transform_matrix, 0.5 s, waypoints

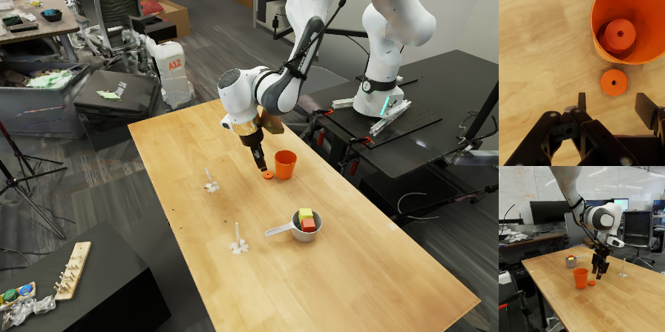R 557 79 57, -28 7 -96, 31 95 -3, 59. Camera 935 747 755, -32 -66 -68, -89 45 -1
matrix: -0.908 0.309 -0.284 0.557 0.303 0.951 0.065 0.079 0.290 -0.027 -0.957 0.057; gripper: 0.059

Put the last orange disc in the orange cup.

matrix: -0.884 0.347 -0.313 0.556 0.328 0.938 0.114 0.090 0.333 -0.002 -0.943 0.050
